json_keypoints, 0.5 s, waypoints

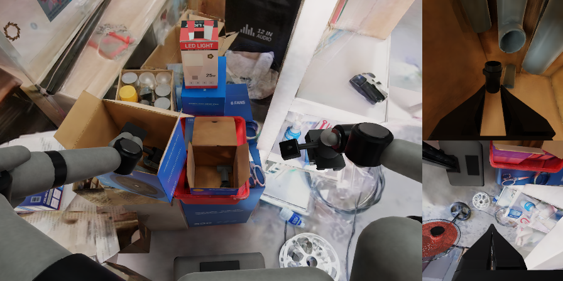R 319 -238 375, 1 0 -100, 100 0 1, 0. L 448 287 297, 44 32 -84, -84 46 -27, 29. Camera 44 49 1023, 48 -3 -87, -5 -100 0
{"right": {"points": [318.2, -237.9, 494.8, 309.3, -237.9, 374.8, 329.3, -237.8, 374.9]}, "left": {"points": [395.5, 248.4, 397.0, 428.0, 298.3, 290.1, 469.0, 275.8, 303.0]}}

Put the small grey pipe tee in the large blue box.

{"right": {"points": [318.2, -237.8, 495.1, 309.4, -238.3, 375.0, 329.3, -238.1, 375.2]}, "left": {"points": [399.0, 246.5, 395.6, 427.0, 299.2, 287.3, 477.6, 271.1, 303.3]}}
